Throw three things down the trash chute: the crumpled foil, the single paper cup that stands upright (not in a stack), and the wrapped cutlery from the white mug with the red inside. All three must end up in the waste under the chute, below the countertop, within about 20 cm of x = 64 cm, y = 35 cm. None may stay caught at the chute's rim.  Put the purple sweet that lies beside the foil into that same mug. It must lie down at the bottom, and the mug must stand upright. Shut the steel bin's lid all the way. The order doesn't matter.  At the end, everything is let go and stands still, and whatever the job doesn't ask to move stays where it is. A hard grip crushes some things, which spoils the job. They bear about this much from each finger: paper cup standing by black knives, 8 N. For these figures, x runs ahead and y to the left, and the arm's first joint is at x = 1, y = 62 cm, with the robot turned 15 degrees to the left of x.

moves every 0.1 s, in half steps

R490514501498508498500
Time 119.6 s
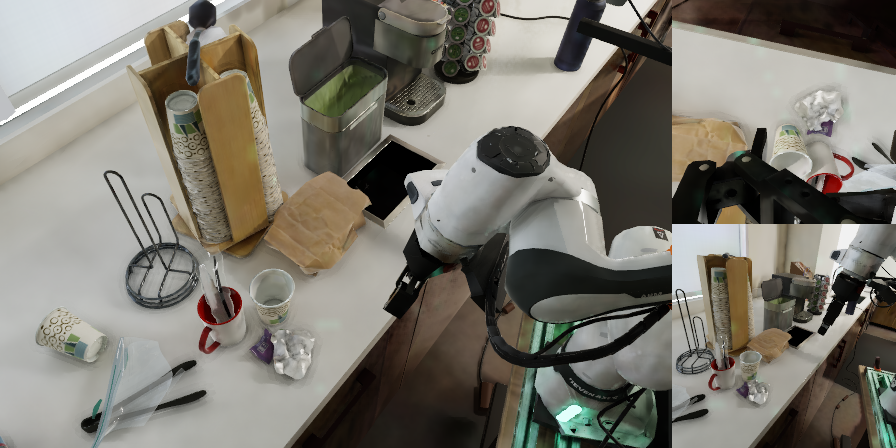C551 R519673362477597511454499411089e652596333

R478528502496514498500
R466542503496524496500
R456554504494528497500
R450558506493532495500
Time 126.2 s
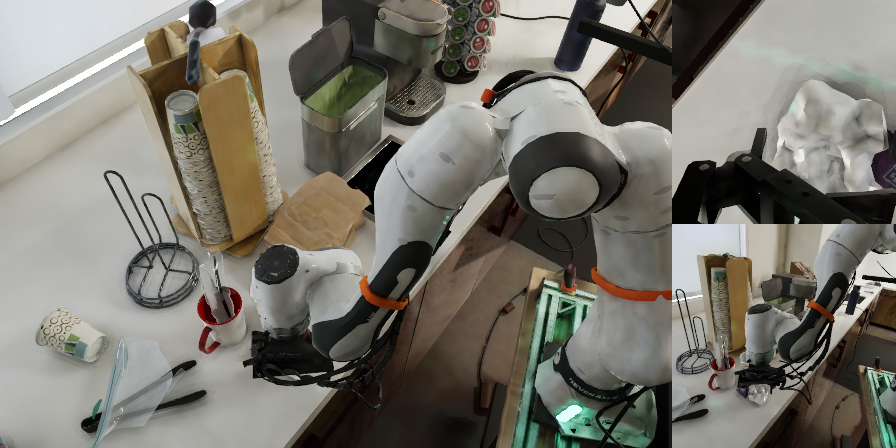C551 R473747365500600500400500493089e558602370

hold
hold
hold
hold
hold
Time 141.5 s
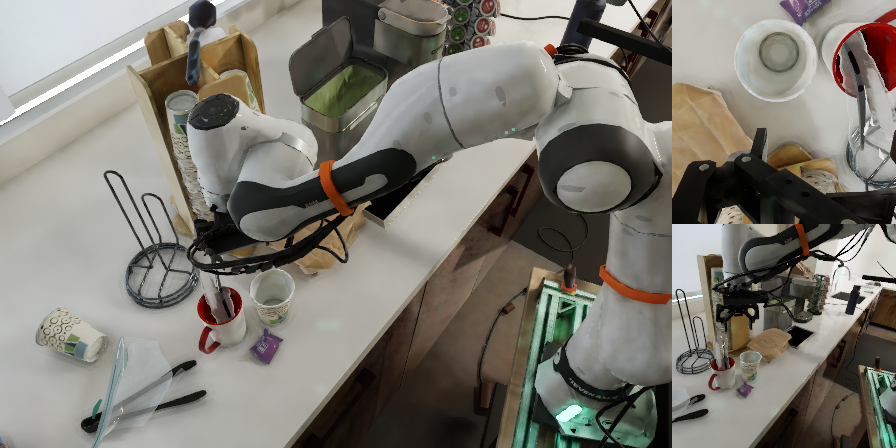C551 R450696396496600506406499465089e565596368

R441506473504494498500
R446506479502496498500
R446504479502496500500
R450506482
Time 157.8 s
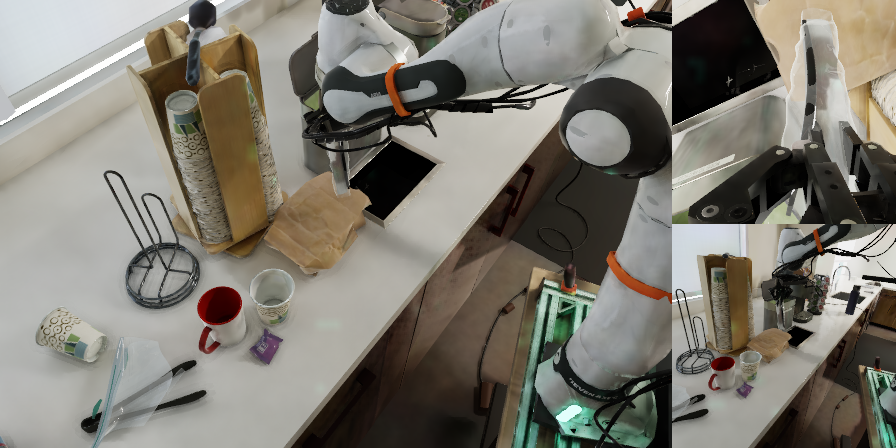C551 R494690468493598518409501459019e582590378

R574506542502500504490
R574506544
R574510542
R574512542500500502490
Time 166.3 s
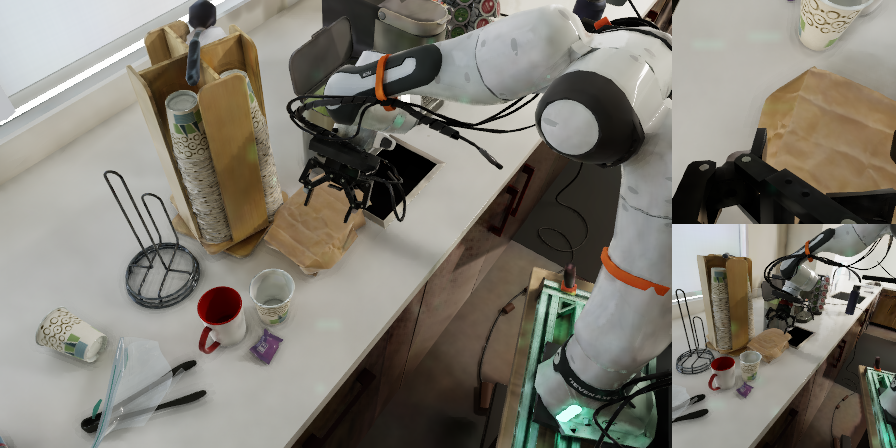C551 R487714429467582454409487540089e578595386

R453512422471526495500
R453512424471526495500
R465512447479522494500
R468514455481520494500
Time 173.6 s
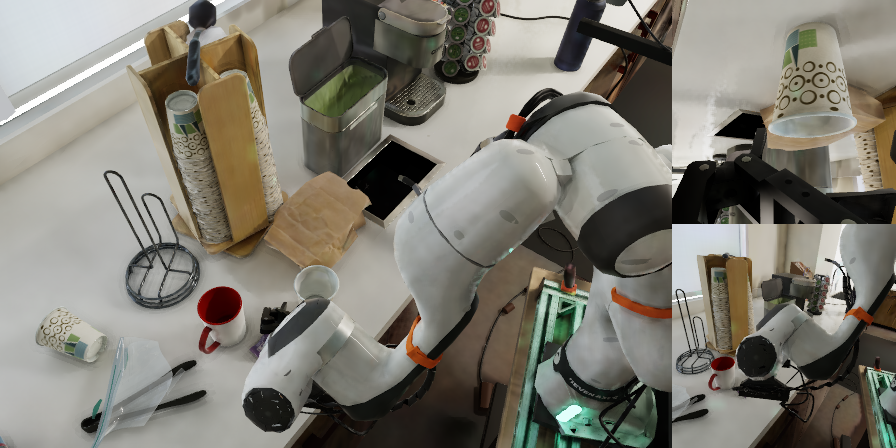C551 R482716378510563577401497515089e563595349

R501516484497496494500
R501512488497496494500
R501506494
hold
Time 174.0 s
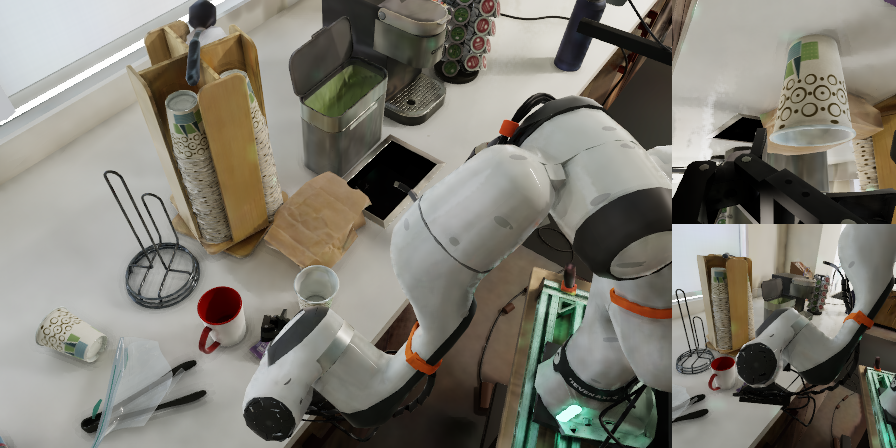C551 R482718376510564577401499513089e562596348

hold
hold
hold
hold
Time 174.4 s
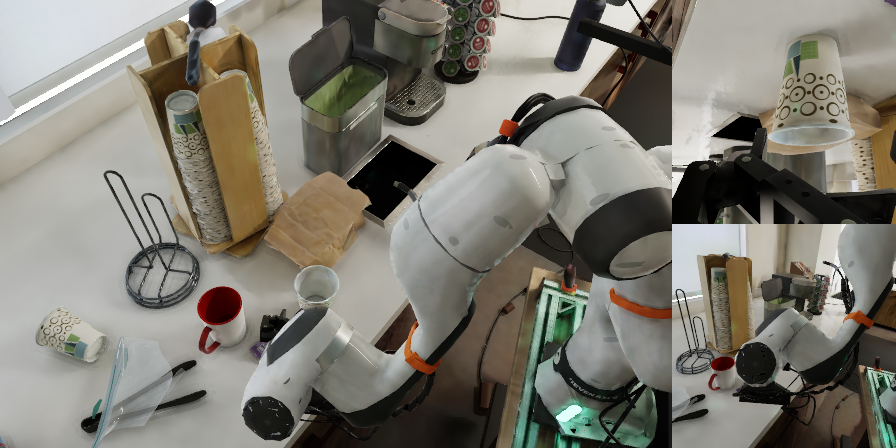C551 R482718376510564576401500513089e562596349

hold
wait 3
R503512510
R504526524
R503540538
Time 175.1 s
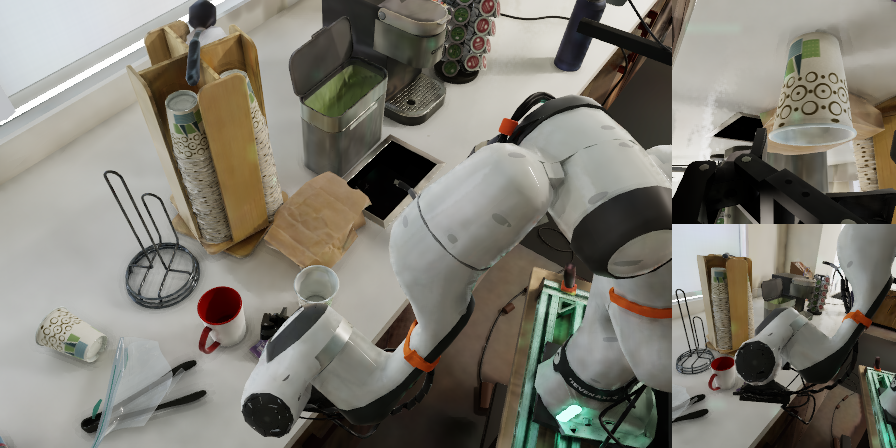C551 R482719378511564576401501514089e562596349

R504554548
R501562552
R499564552
R498556546
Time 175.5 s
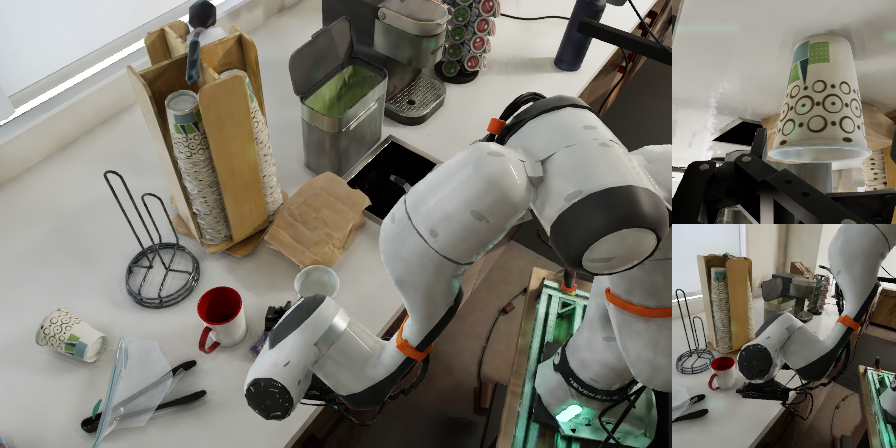C551 R483724384513564576401503514089e559598351

R498550540499498506500
R499544536499498508500
R499542534501498508500
R501540534501498508500
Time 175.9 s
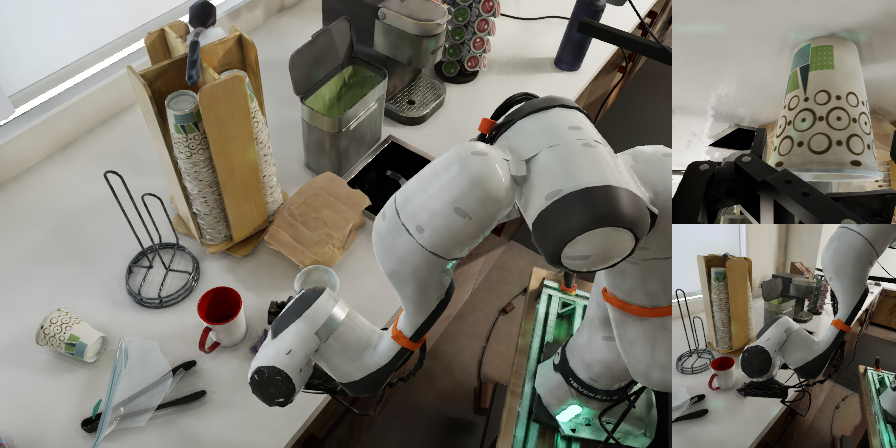C551 R484730391513564576401503514089e556600354

R501542534501498508500
R500534524501498508500
R500532522501500508500
R500530520501500508500
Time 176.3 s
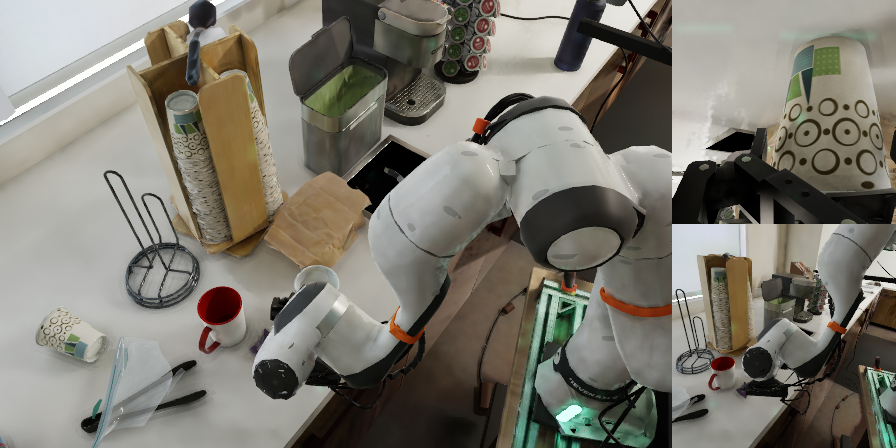C551 R484733394513564576401503514089e555601355

R500530520501498508500
R498526518501498508500
R497526516501498508500
R499526516499498508500
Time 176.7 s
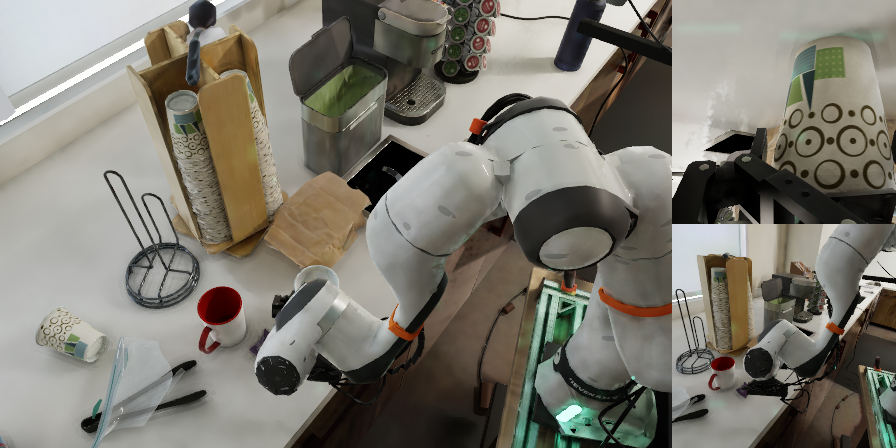C551 R485735397513564576401503514089e554602356

R497526516499498508500
R500526518499498508500
R499524514501500508500
R499520508501500506500
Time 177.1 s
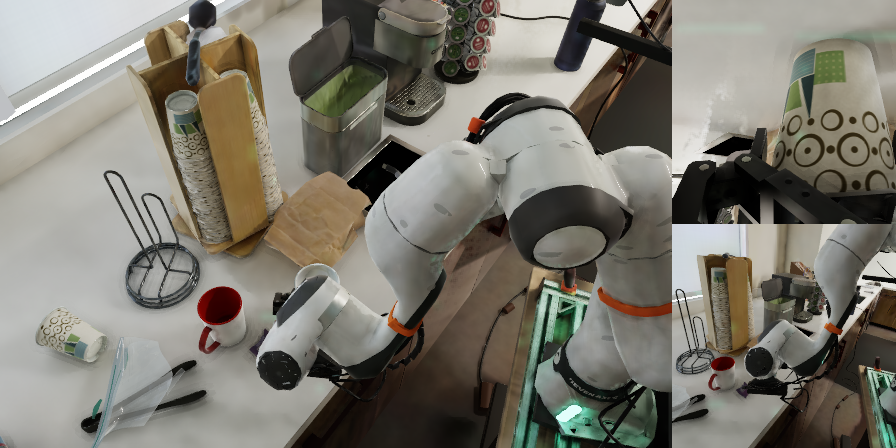C551 R485736399513564576401503514089e554603356

R498518504501498506500
R496516502501498508500
R496514502501498508500
R496514502501498508500
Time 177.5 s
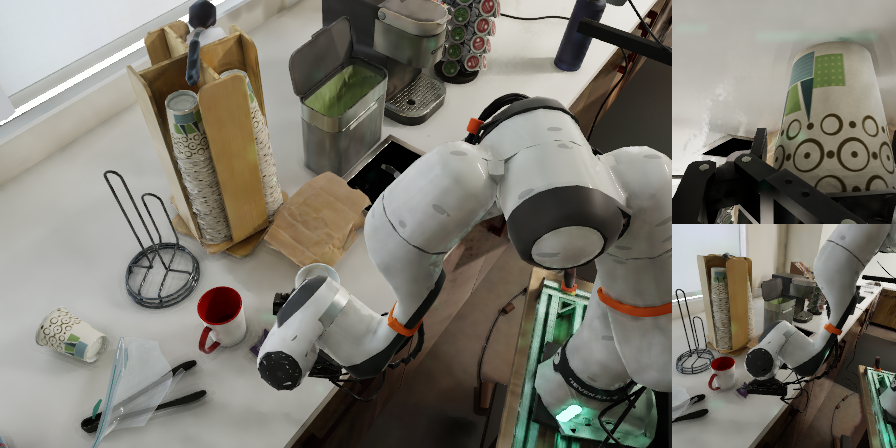C551 R485737399512564576401502514089e553603356

R500512502
R502510500
R502504498
hold
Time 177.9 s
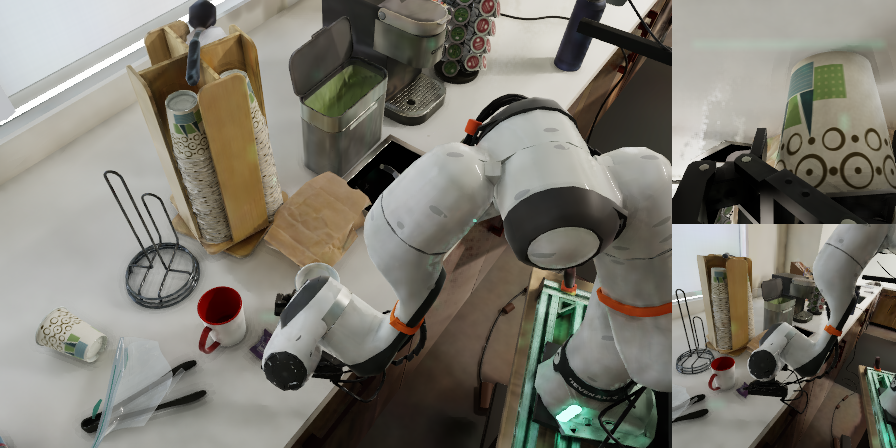C551 R485739399510564576401500513089e553603357

R498496498
R498496498
R500496500
hold
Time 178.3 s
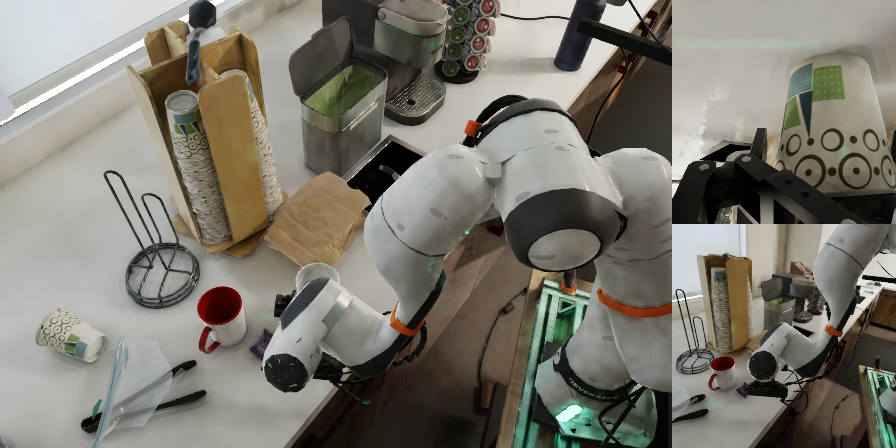C551 R484739399510564576401500513089e553603356

hold
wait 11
R502500500500500498491
R502500500500500498491
R502500500500500498493
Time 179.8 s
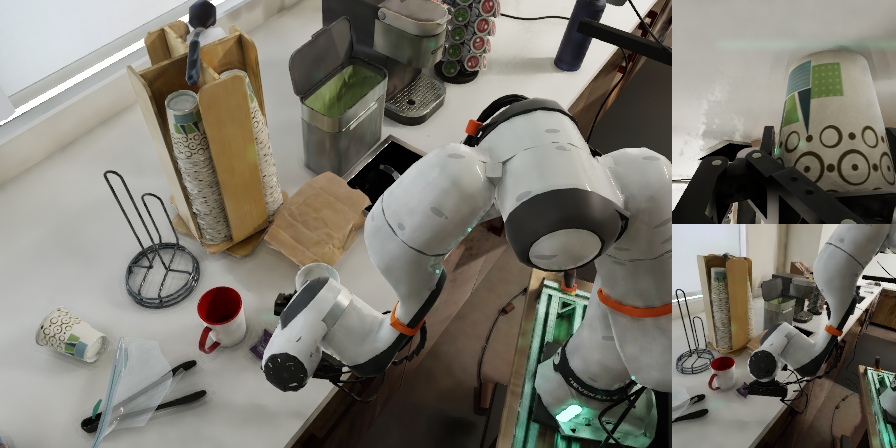C551 R484738399510564576401499513079e553603356

hold
hold
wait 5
R500478500
R500458500
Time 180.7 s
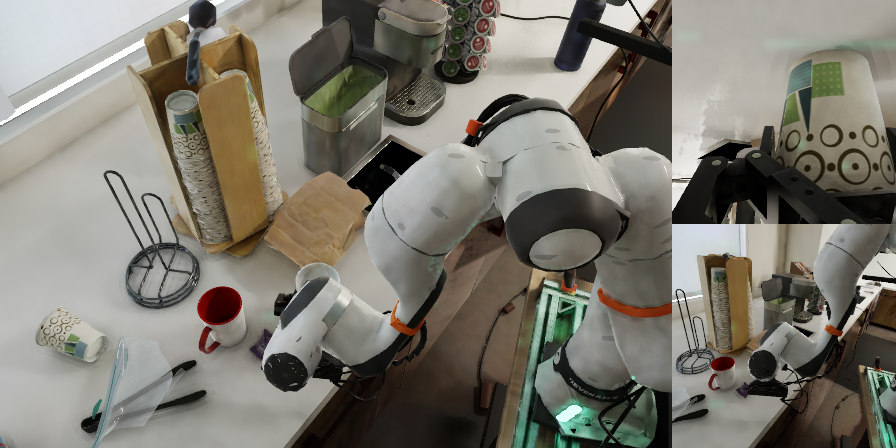C551 R484738399510564576401500512079e554602356

R502426500
R504404498
R506394495
R509394493
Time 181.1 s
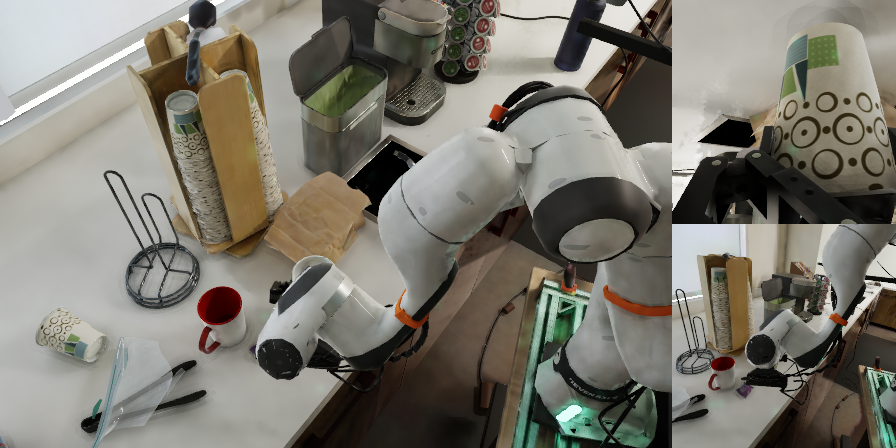C551 R483725400510564576401500513079e559598355

R511426493
R512460495
R512486495
R510502497
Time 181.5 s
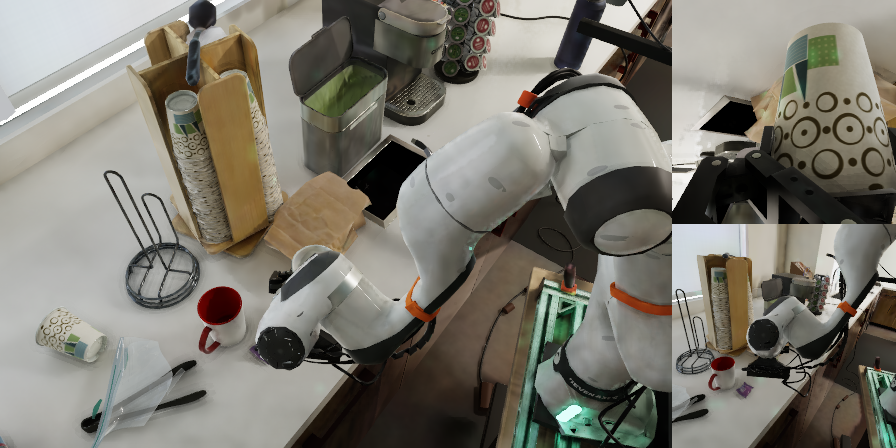C551 R484718400509564576401500512079e565594355

R508504495
R504504496
hold
hold
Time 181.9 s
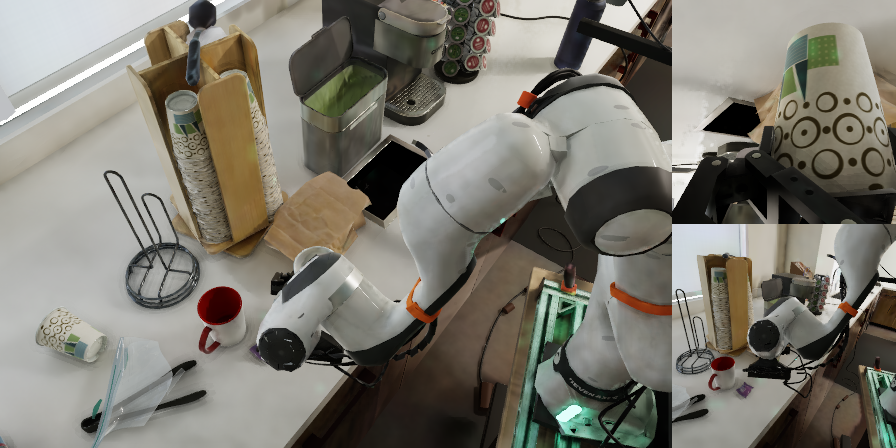C551 R485718399510564576401500513079e565594355

hold
hold
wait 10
R508476521
R516452541498498500500
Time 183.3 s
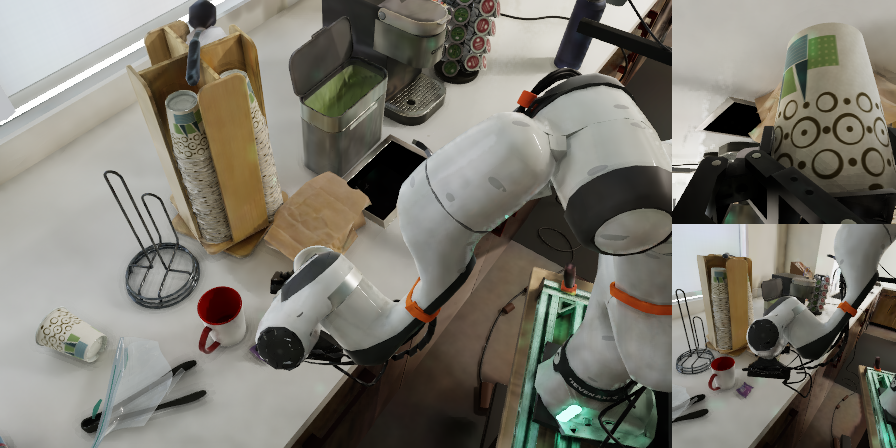C551 R485718400510564576401500513079e566593355

R526434564496494500500
R535422577494492501500
R543432580494490503500
R549448578492488503500
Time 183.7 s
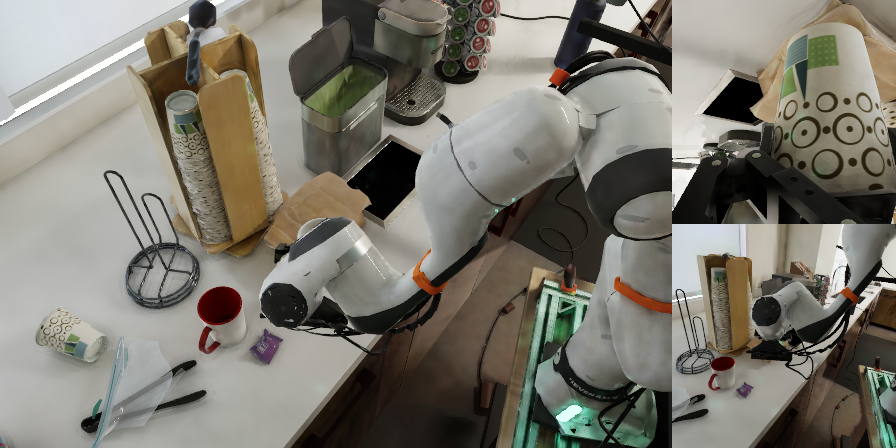C551 R488708412511565575401502513079e573590357

R549466574492486505500
R547478572494484505500
R547486572494484505500
R545492572494484503500
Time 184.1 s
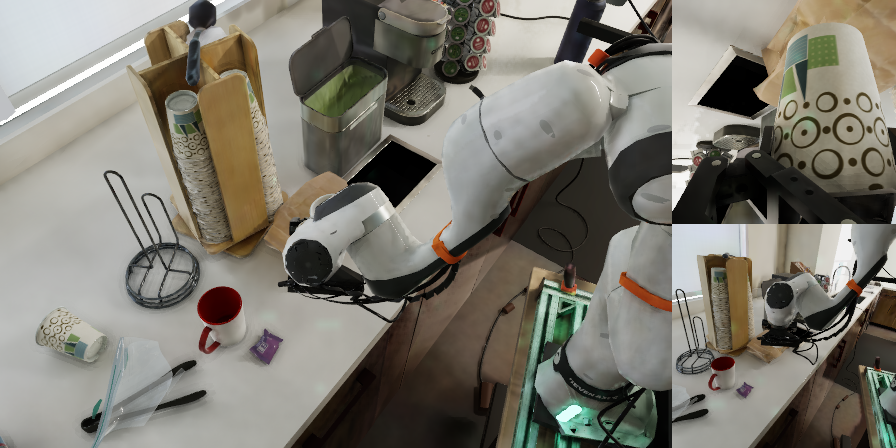C551 R493705424508567574400502510079e580587359

R544494570494486503500
R542496571494486503500
R540496569494486503500
R540498569492484503500
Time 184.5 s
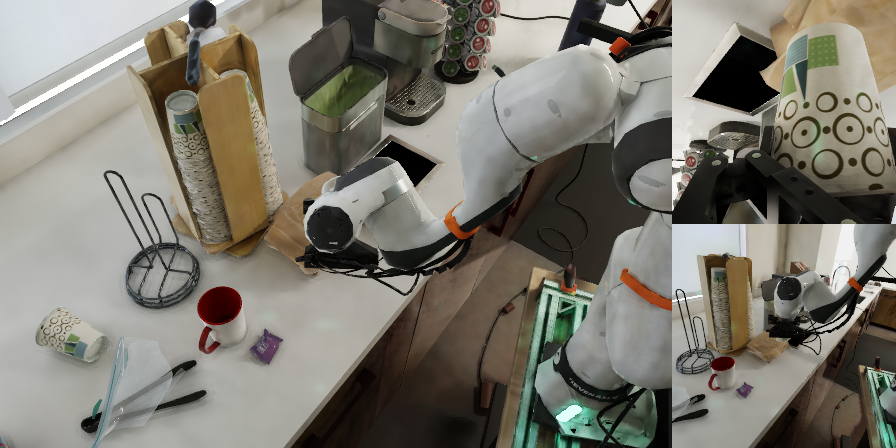C551 R499705436506569572400502507079e583586362

R540498567492484503500
R540496567494484505500
R540496567494486505500
R540498565494486503500
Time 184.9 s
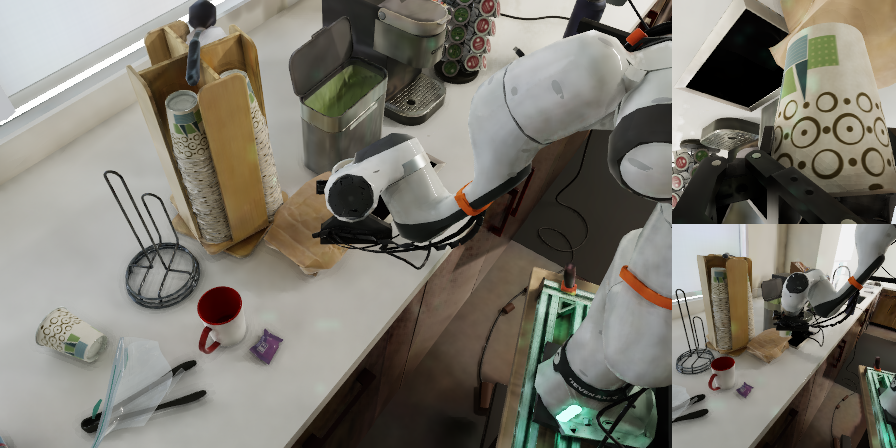C551 R504705449503571571400502503079e585586365

R540498563492486503500
R538498565492484503500
R534498565494484503500
R532498569494484503500
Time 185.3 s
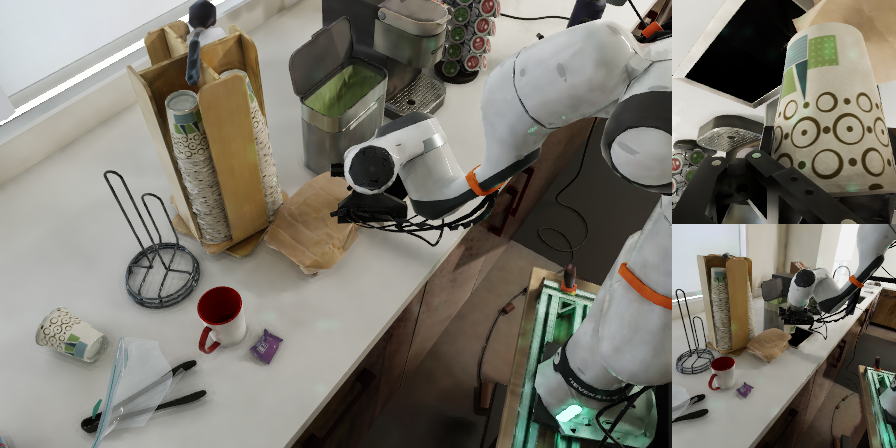C551 R510705460501573569400502499079e587586368

R528498570494486503500
R526502572494486503500
R525508572494486503500
R523512574496484502500
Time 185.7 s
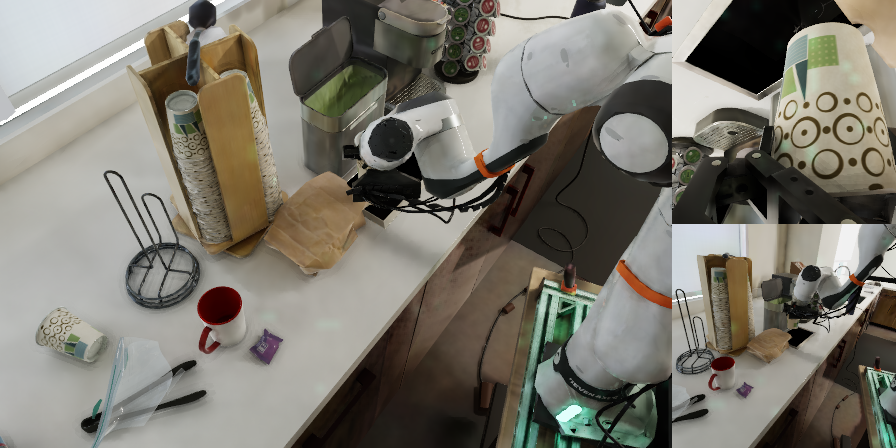C551 R516704471498575567400501496079e588586371

R520526568496486502500
R518536563496486502500
R513550551496488502500
R506556542496488502500
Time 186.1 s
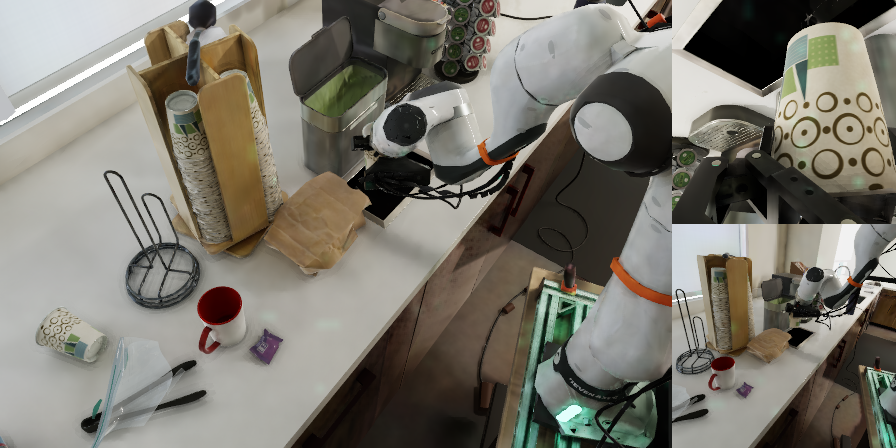C551 R520708481496575565400501492079e585589376

R500546526496490502500
R496544520496492504500
R495538514498494504500
R497534514499494506500
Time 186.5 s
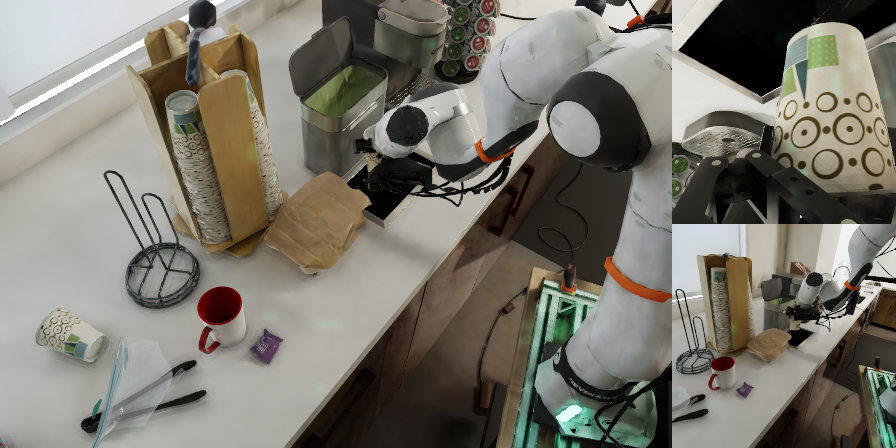C551 R521713485495576565401503489079e582592381

R499532510499496506500
R499528506497496506500
R496526502497496506500
R494526499499496506500
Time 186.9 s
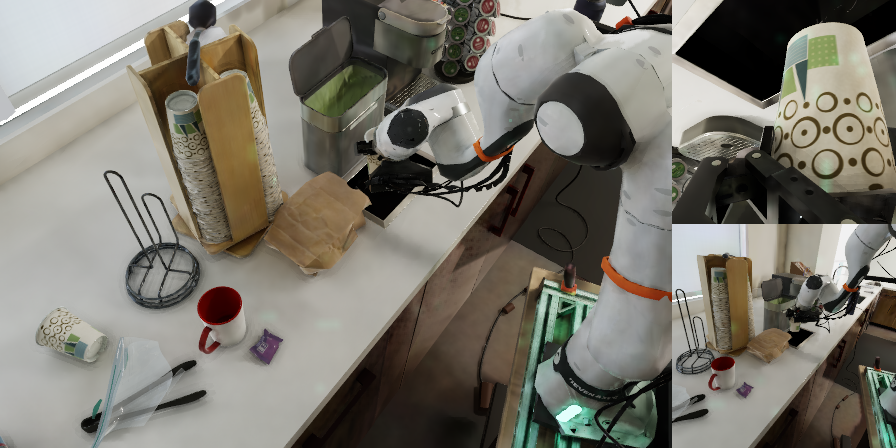C551 R522717487495576564401503488079e579594383

R496524498499496506500
R496526496499498506500
R495520494497498506509
R495514494497498506509
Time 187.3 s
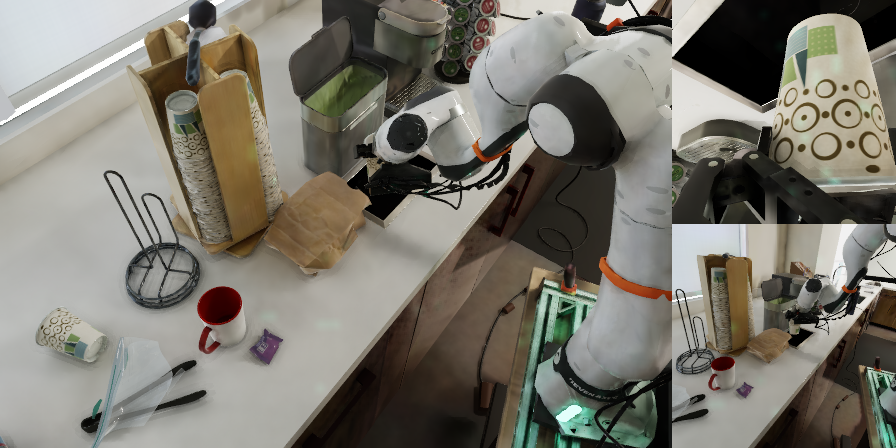C551 R522720488495576565401503488085e578595385

R495508492497498506507
R497506492499498506500
R497506492499498508500
R497506490497498506500
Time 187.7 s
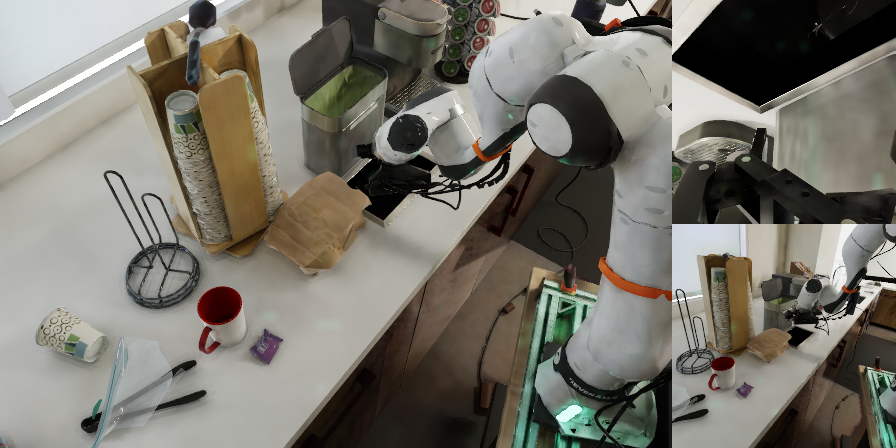C551 R521720487494576564401502488089e578595385

R499506492497498506500
R499504494
R498502496
R498500496
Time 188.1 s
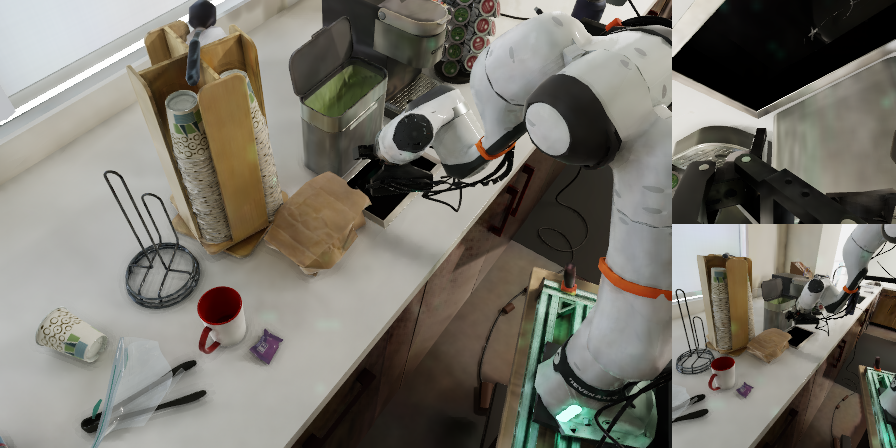C551 R522721487492577563401499487089e578595385

R498498498
hold
hold
hold
hold
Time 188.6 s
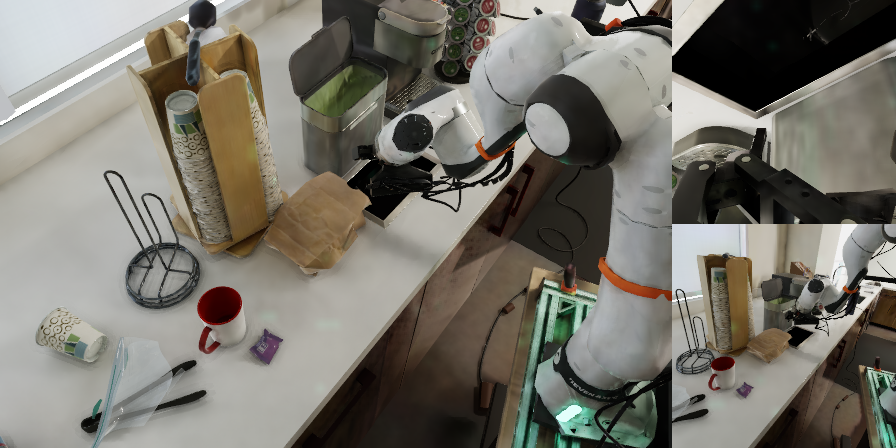C551 R521721487491577563401499487089e577595385

hold
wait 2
R490500479500496498493
R480500458500490498493
R468502435498486496495
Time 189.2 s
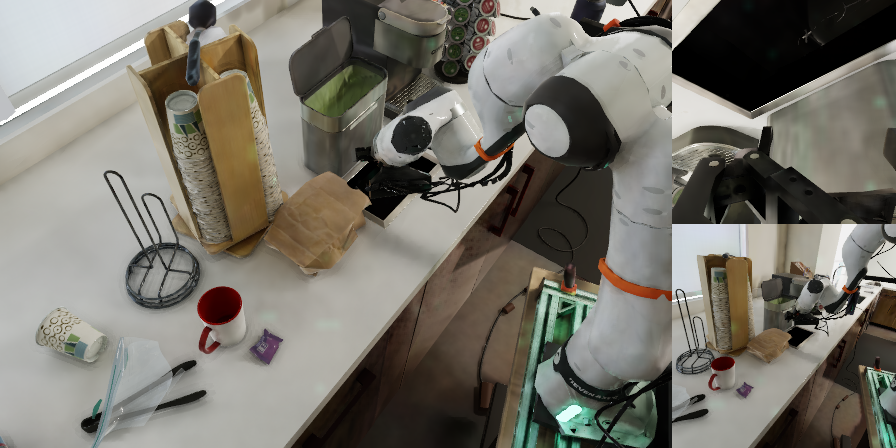C551 R519721485490577563401500484081e577595385

R467502419496484496500
R466498409494482497500
R470494406496482496500
R472492406495480494500
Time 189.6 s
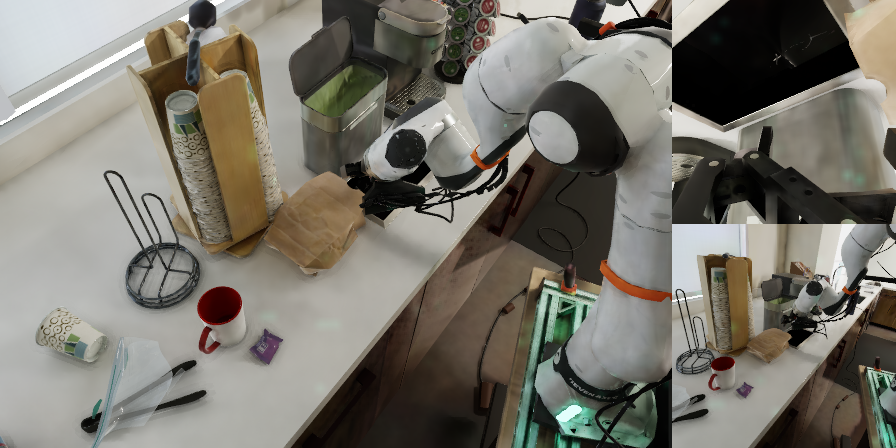C551 R512722473486579560403500476081e577594382

R474490408495480494500
R476490408495480494500
R476492408495478492500
R476492408497478492500
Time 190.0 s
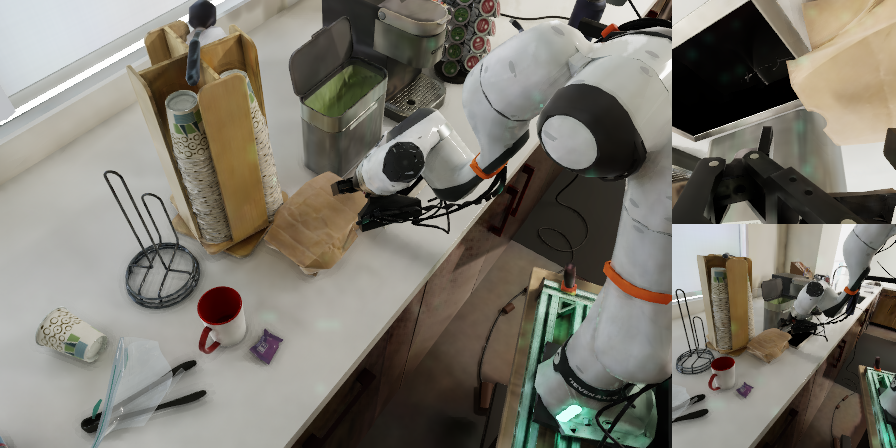C551 R506723461481580557405500467081e578592378

R476492410497478492500
R476492410497478492500
R476492412497478492500
R476494412497480492500
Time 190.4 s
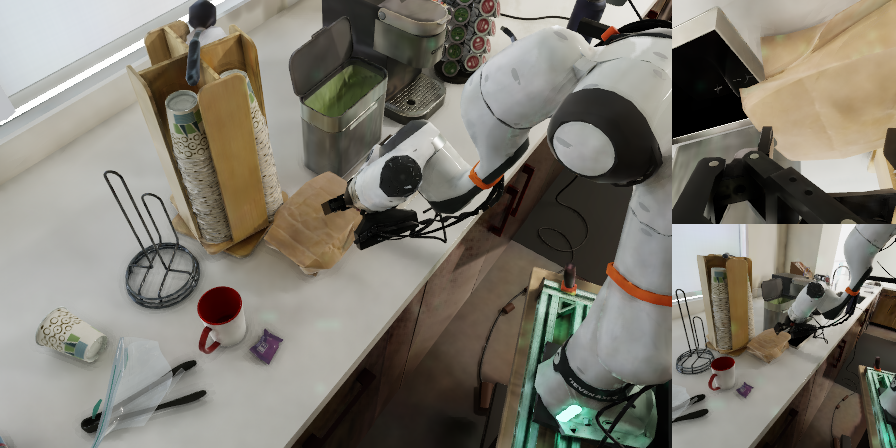C551 R500723449476582553410501457081e578591375

R476494412495480492500
R476494412495480492500
R476494412495480492500
R476496412497480492500
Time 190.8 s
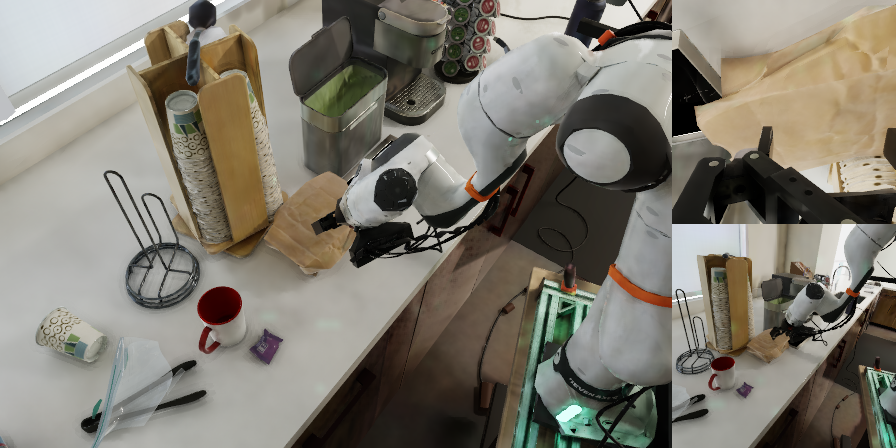C551 R494723436473583548414501449081e578590372

R476496412497480492500
R476500414497480492500
R476502416497480492500
R477504418497480492500
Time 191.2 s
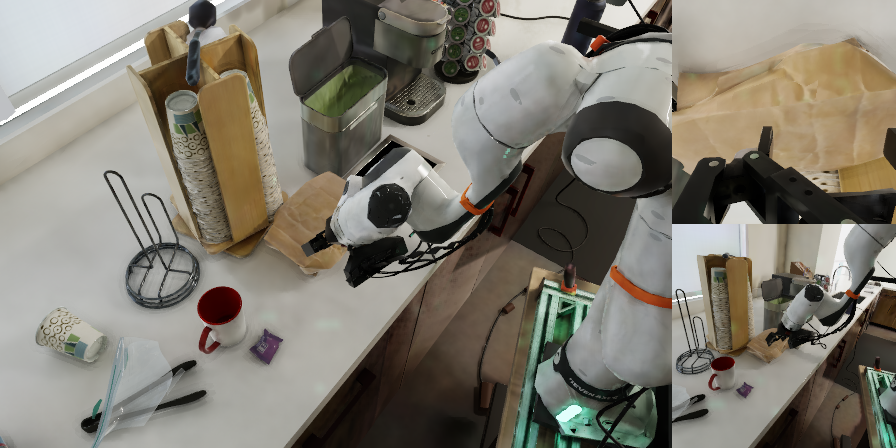C551 R488724424469585544420501441081e577590370

R477508420497482492500
R477512420495482492500
R475516422495482492500
R475522422495480492500
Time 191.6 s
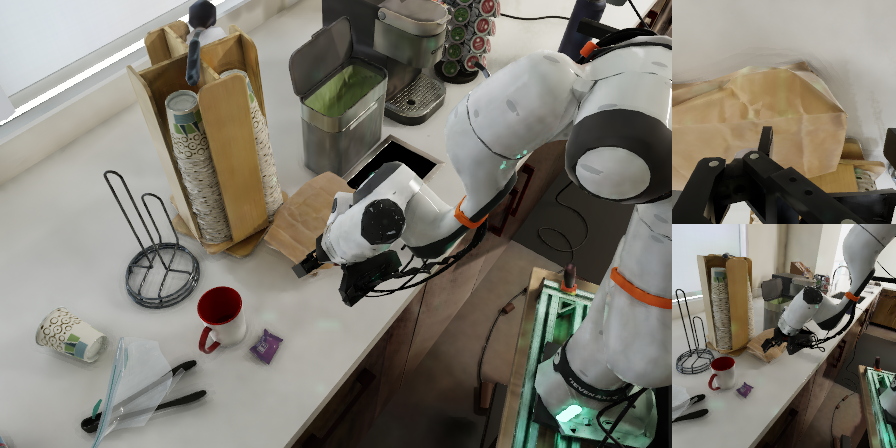C551 R483725412467586539425501434081e576590368

R473528422497480492500
R471530422495480492500
R467532423495480492500
R463530427495480494500
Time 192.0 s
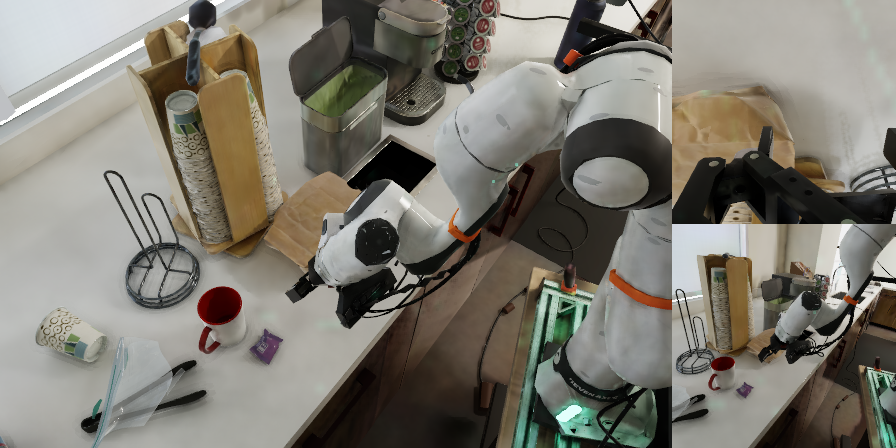C551 R479729400465587535431501427081e573591366

R459530427495480494500
R457530428495480494500
R455530426495480494500
R455530426495480494500
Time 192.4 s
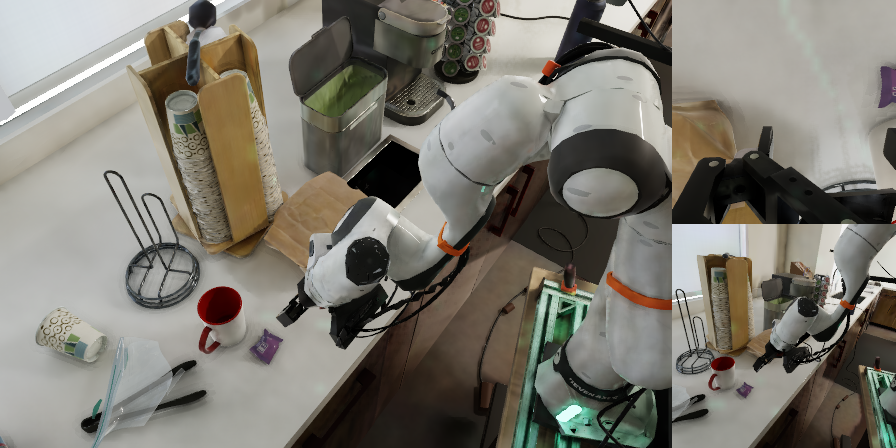C551 R473733389464588530438501422081e569593365

R457530426495480494500
R467524447495484494500
R470522453495486494500
R472520460496486496500
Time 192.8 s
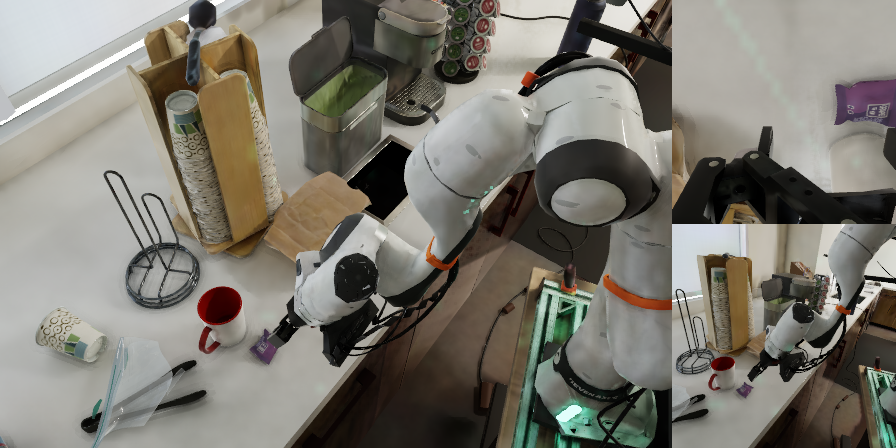C551 R469736381463589526443501418081e565595365

R474518460498488496500
R479516466498488496500
R481514468498490496500
R484512473498492496500
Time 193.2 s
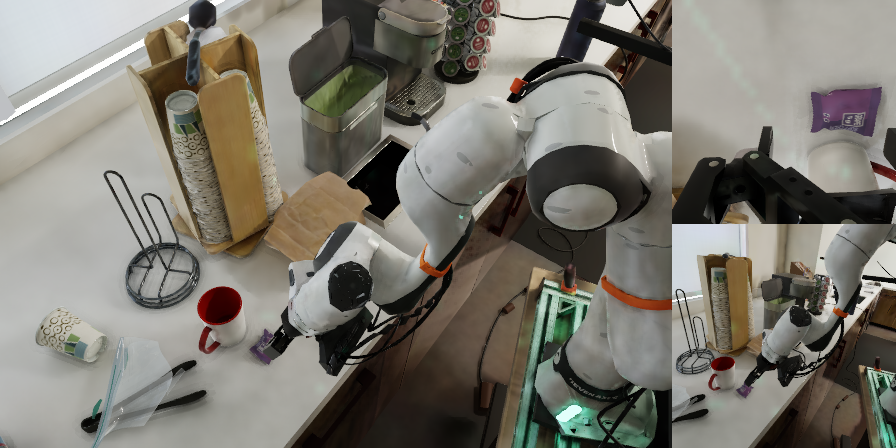C551 R466738376463590523447500415081e562597364

R484510477498492496500
R484510477498492496500
R486510479498492496500
R486510477498492496500
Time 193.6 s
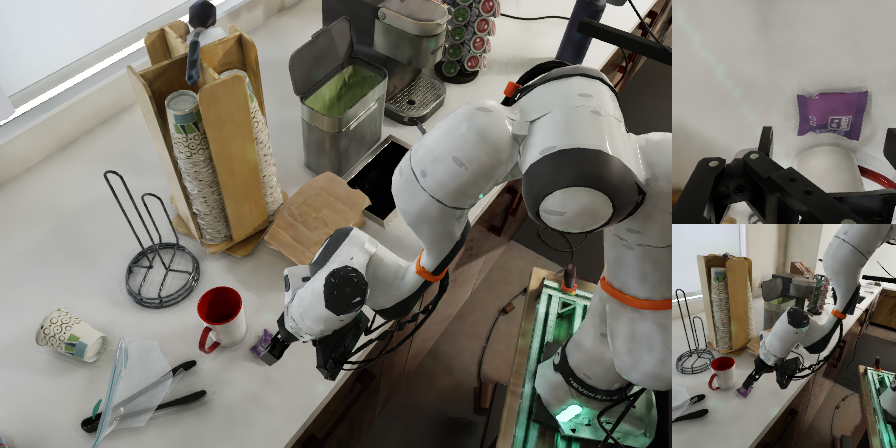C551 R465738373463590522449500414081e561598364

R488510481498494498500
R491508485
R493506491
R495504494
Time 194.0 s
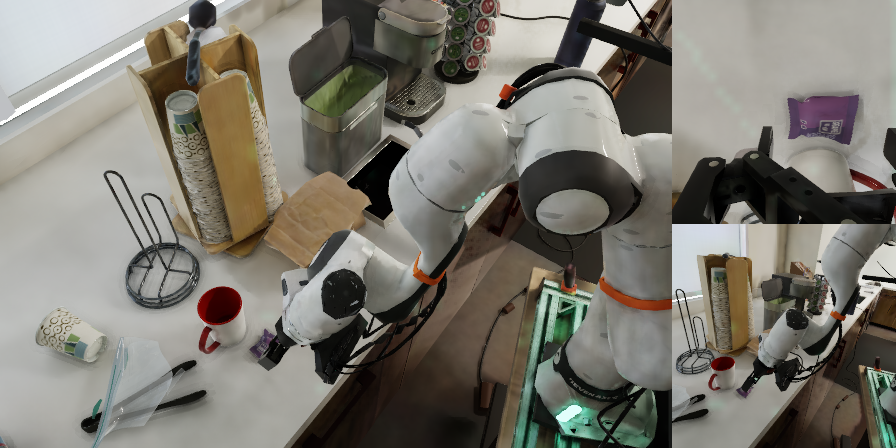C551 R464739372463590521450500413081e560598364

R496502496
R496502496
R498502496
hold
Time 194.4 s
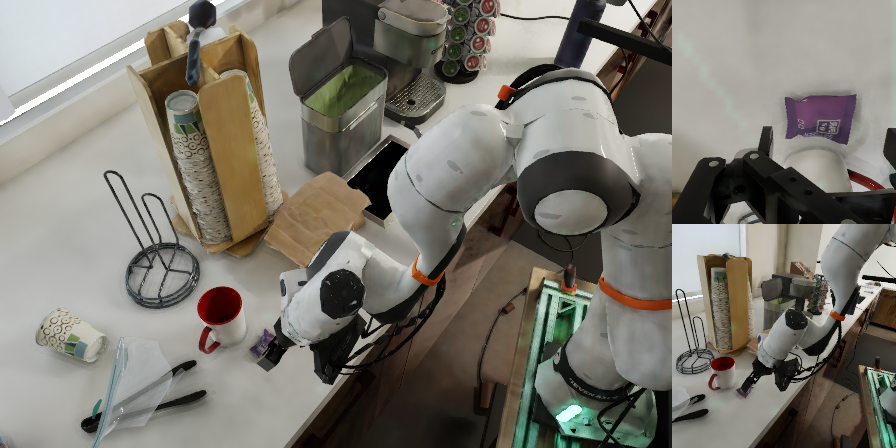C551 R464739371463590521451500413081e560599364

hold
hold
hold
hold
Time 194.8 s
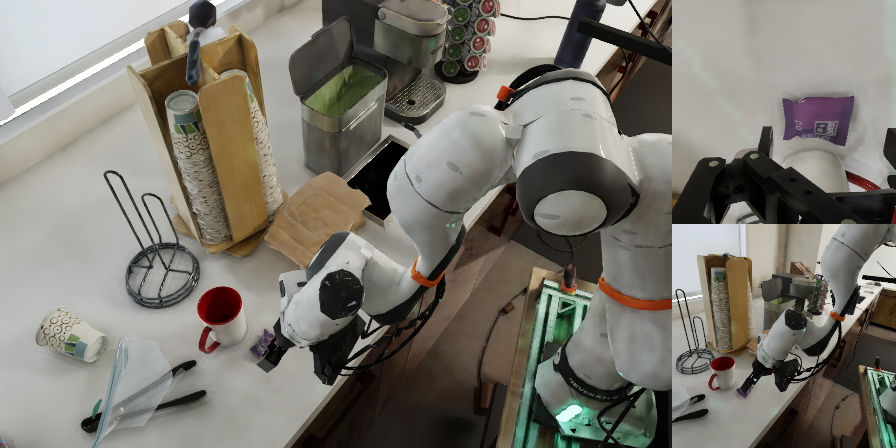C551 R464740371463591520451500413081e560599364

hold
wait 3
R491510507500498500500
R479522512500496500500
R469534517500494500500
